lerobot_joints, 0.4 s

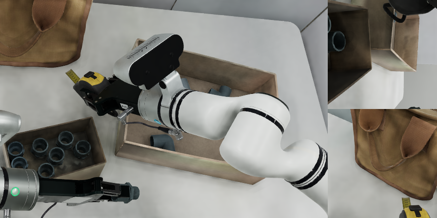R joints 49 115 -115 -85 -154 -65 201, 445 47 153, 50 42 -76, 62 -79 -3, 32. L joints -18 -108 95 60 80 82 -166, 267 31 149, -2 -93 -37, -1 -37 93, 24. Camera 127 190 855, 35 -32 -88, -13 -95 29
{"right_j1.pos": 48.7, "right_j2.pos": 115.3, "right_j3.pos": -115.4, "right_j4.pos": -84.6, "right_j5.pos": -153.7, "right_j6.pos": -64.7, "right_j7.pos": 200.8, "right_grip.pos": 52, "left_j1.pos": -17.9, "left_j2.pos": -108.1, "left_j3.pos": 94.6, "left_j4.pos": 59.9, "left_j5.pos": 79.5, "left_j6.pos": 82.4, "left_j7.pos": -165.6, "left_grip.pos": 39}

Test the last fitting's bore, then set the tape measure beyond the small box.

{"right_j1.pos": 63.8, "right_j2.pos": 129.4, "right_j3.pos": -119.3, "right_j4.pos": -50.0, "right_j5.pos": -170.8, "right_j6.pos": -48.4, "right_j7.pos": 222.2, "right_grip.pos": 0, "left_j1.pos": -17.9, "left_j2.pos": -108.1, "left_j3.pos": 94.6, "left_j4.pos": 59.9, "left_j5.pos": 79.5, "left_j6.pos": 82.4, "left_j7.pos": -165.6, "left_grip.pos": 0}
